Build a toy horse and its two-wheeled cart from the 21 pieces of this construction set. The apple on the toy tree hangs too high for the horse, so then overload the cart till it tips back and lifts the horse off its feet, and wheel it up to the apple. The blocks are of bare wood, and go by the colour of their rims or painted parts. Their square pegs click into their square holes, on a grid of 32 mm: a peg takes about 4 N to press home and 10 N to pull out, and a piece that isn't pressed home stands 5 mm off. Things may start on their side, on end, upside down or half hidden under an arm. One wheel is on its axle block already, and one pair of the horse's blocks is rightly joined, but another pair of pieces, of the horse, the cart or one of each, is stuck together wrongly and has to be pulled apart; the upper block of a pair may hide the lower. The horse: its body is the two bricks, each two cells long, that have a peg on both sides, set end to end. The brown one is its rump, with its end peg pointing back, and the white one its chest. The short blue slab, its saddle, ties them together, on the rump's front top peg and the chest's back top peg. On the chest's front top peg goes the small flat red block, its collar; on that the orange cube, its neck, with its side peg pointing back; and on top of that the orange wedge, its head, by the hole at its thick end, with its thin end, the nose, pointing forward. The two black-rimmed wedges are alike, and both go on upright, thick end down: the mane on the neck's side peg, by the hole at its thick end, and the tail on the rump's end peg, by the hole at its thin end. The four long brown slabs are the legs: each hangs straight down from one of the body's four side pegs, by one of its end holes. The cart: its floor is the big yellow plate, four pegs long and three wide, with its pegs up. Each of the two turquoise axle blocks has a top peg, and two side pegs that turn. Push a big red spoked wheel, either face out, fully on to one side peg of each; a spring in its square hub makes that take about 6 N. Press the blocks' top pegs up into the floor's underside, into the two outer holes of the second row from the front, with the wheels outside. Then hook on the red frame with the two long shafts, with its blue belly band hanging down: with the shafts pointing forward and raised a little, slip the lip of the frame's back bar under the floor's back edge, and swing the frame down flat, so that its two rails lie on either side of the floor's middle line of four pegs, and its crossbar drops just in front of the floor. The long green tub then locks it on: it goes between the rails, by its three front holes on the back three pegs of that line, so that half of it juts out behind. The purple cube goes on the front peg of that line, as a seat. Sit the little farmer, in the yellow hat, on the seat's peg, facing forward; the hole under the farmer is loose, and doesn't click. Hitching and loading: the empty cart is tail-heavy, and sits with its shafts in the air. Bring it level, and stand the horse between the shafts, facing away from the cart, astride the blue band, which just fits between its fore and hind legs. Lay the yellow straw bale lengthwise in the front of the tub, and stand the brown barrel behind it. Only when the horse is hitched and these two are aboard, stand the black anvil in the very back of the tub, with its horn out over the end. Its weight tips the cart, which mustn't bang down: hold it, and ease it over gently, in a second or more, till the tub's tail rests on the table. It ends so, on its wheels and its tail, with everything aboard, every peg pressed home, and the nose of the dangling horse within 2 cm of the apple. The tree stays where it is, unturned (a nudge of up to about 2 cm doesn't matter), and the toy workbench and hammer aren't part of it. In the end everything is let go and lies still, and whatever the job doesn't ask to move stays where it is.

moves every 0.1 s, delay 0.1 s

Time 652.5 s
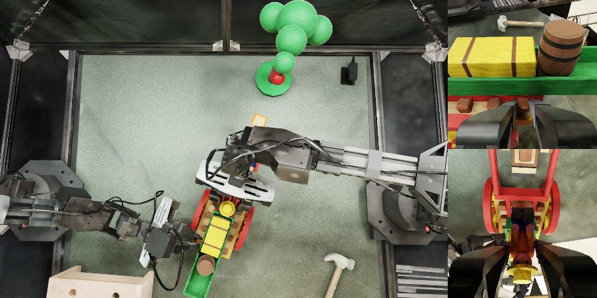C581 R500673245486588455405501531028 L485691225582548470535499594011

hold
R498499501
R498499501
hold
R500502500
R499505501
R500507500
R501510500
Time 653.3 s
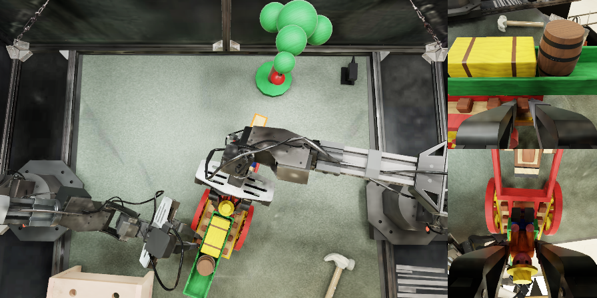C581 R499673245485588456405500531028 L485691225582548470535499594011

R502509500
R502509499
R500500500
R500500500500500500490
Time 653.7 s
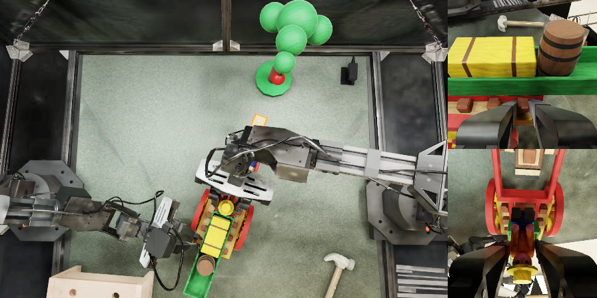C581 R499674245485588455405500531028 L485691225582548470535499594011

hold
hold
R500504500
R500507500
R501507500
R500509500
R500500500
R500500500
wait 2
R499496500
R499492500
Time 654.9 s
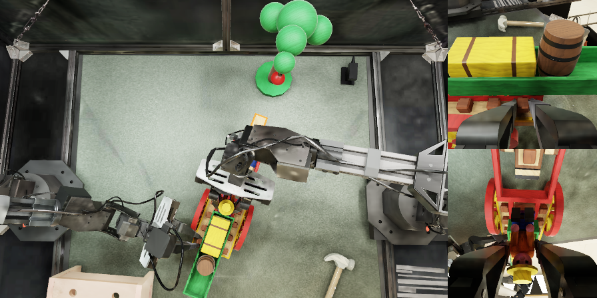C581 R499674245485588455405500531028 L485691225582548470535499594011

R499490501
R499489500
R499491499
R499493498
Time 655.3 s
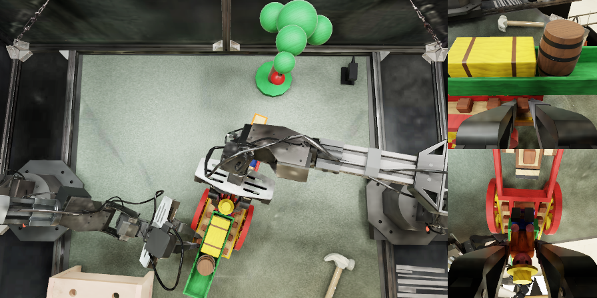C581 R499672246486588455405500531028 L485691225582548470535499594011

R499494498
R499494499
R499494499
R499494499
R499494499
R499495500
R500495499
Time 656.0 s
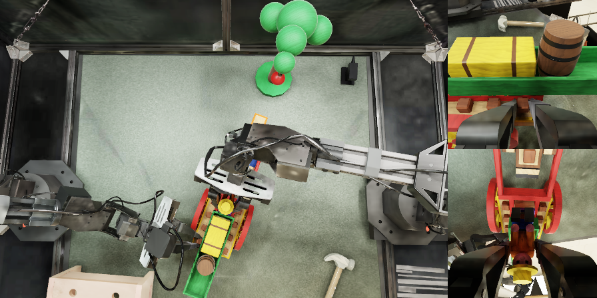C581 R499672246485588455405500532028 L485691225582548470535499594011

R500497499
hold
hold
hold
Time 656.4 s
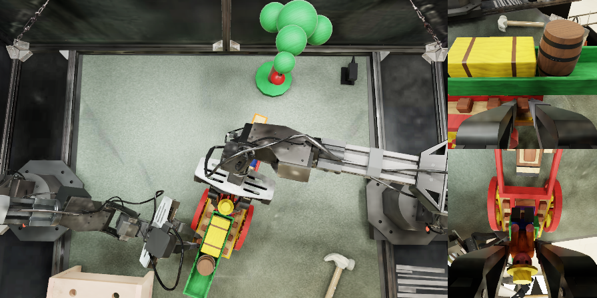C581 R499671246485588455405500532028 L485691225582548470535499594011

R500500498500499501490
R501500496501498500490
R502502496
R501504496
R501506497
R501508498
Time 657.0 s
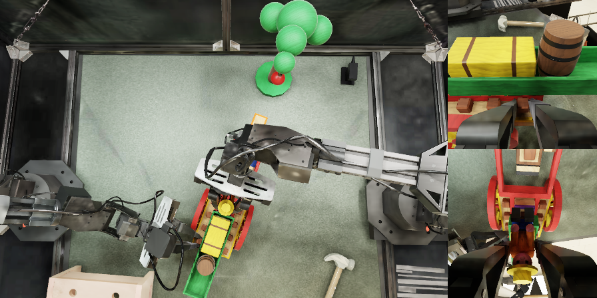C581 R499671245485588456405499531028 L485691225582548470535499594011

R502507498
R503508497
R503507497
R503507497
R503507497
R503506498
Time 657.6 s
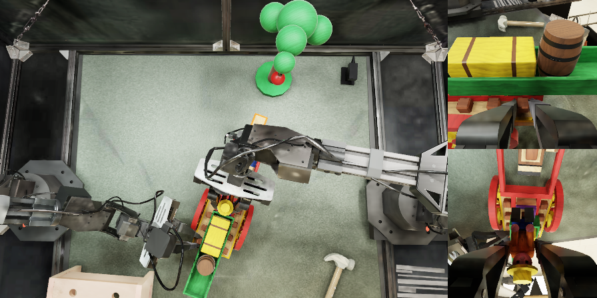C581 R499671245484588456405499531028 L485691225582548470535499594011

R502504499
R501504499
R500503499
R500503499
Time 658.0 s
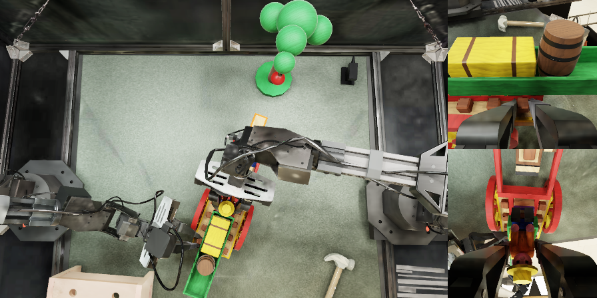C581 R499672245485588456405499530028 L485691225582548470535499594011

hold
R500502501
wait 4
R500503500
R500506500
R500506501
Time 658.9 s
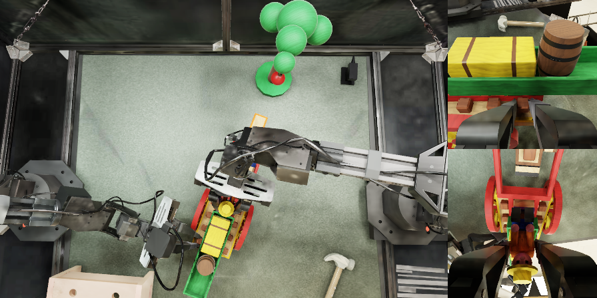C581 R499673245486589456405499530028 L485691225582548470535499594011

R500507500
R501507500
R500506500
R500500500
